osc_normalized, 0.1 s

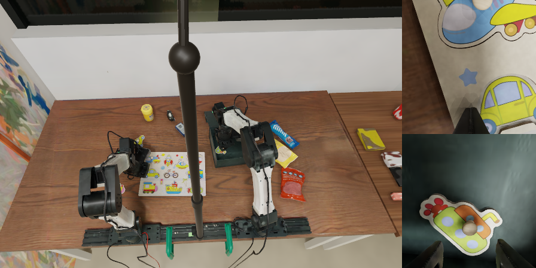R 381 -134 41, 0 1 -100, -98 -21 0, 39. L 273 241 20, 26 -17 -95, -32 -95 8, 0. Camera -199 1 997, 56 -3 -82, -5 -100 0

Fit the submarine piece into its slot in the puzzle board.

[-0.002, -0.001, -0.018, 0.000, 0.002, -0.006, 0.11, 0.000, 0.000, 0.000, 0.000, 0.000, 0.000, 1.00]
